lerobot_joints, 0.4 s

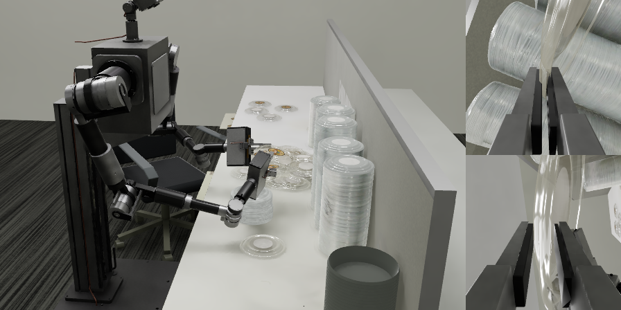R joints 102 -109 -82 -67 91 74 -5, 475 34 231, 35 90 28, -13 34 -93, 11. L joints -76 -72 148 -109 110 46 -37, 459 150 230, 95 -25 16, 4 -42 -91, 2. Camera 531 -1775 894, -10 93 -34, 99 11 0
{"right_j1.pos": 101.7, "right_j2.pos": -109.2, "right_j3.pos": -81.5, "right_j4.pos": -66.8, "right_j5.pos": 90.6, "right_j6.pos": 73.8, "right_j7.pos": -4.8, "right_grip.pos": 14, "left_j1.pos": -75.7, "left_j2.pos": -72.3, "left_j3.pos": 147.5, "left_j4.pos": -108.7, "left_j5.pos": 109.5, "left_j6.pos": 46.1, "left_j7.pos": -37.5, "left_grip.pos": 3}

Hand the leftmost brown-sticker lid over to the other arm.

{"right_j1.pos": 101.7, "right_j2.pos": -109.1, "right_j3.pos": -81.6, "right_j4.pos": -66.9, "right_j5.pos": 90.6, "right_j6.pos": 73.7, "right_j7.pos": -5.0, "right_grip.pos": 0, "left_j1.pos": -74.7, "left_j2.pos": -71.0, "left_j3.pos": 147.6, "left_j4.pos": -109.6, "left_j5.pos": 110.2, "left_j6.pos": 46.7, "left_j7.pos": -38.5, "left_grip.pos": 50}
